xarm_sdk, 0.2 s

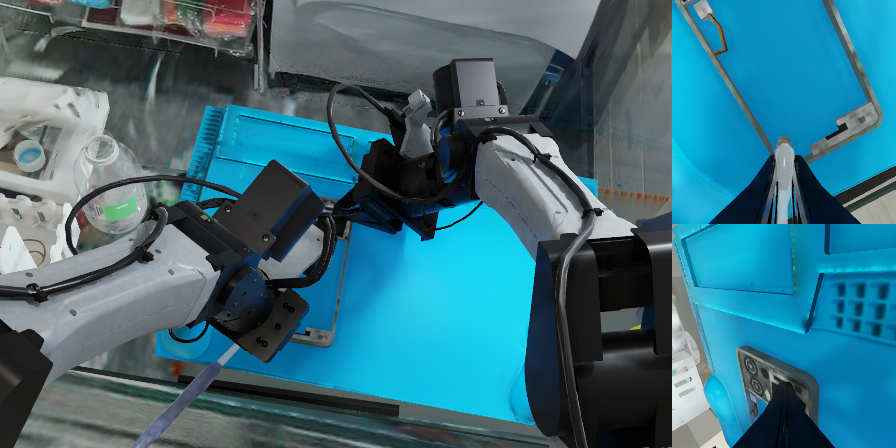R 467 -23 21, 7 67 -74, -7 -73 -68, 0. L 325 44 29, 21 -17 -96, -52 -86 4, 12. Camera 0 3 852, 47 -2 -88, 12 -99 9
right.set_servo_cartesian([466.6, -23.0, 21.0, -137.5, 0.1, -5.6])
right.set_gripper_position(0)
left.set_servo_cartesian([325.0, 43.9, 29.0, 177.9, -15.7, -30.5])
left.set_gripper_position(106)

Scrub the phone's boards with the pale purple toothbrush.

right.set_servo_cartesian([463.8, -23.6, 15.1, -138.8, 0.7, -5.8])
left.set_servo_cartesian([318.4, 41.9, 16.3, 179.1, -13.5, -31.6])
left.set_gripper_position(0)
